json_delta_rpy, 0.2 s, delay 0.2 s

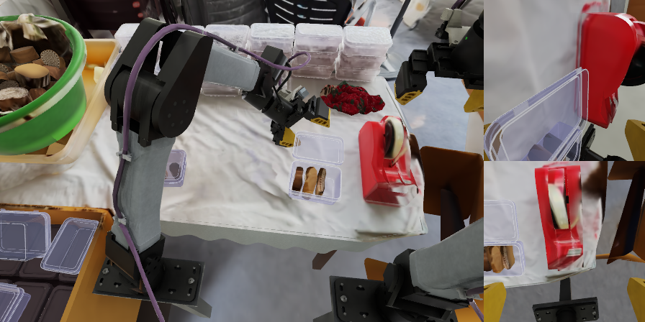R 286 -269 233, 13 -1 -99, -11 -99 0, 92. L 355 -90 62, -13 -80 -58, -5 -58 81, 90. Camera -83 7 548, 57 11 -82, 11 -99 -5

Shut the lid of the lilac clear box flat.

{"right": {"grip": 1.00}, "left": {"position": {"x": -17.3, "y": 2.0, "z": 20.5}, "rotation": {"roll": 0.1, "pitch": -0.2, "yaw": 0.2}, "grip": 0.98}}
